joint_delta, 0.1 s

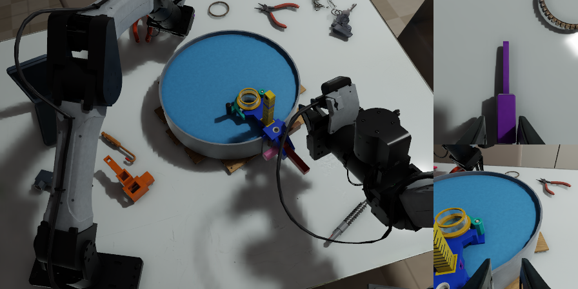R joints 36 87 20 50 1 1, 319 -75 126, 79 54 -29, 56 -83 0, 23. L joints -6 147 123 -38 4 8, 602 231 19, 47 -11 -88, -24 -97 0, 25. Camera -88 -1 737, 46 12 -88, 13 -99 -7

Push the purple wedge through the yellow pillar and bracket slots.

R500500500500500500499 L494509506510500494501
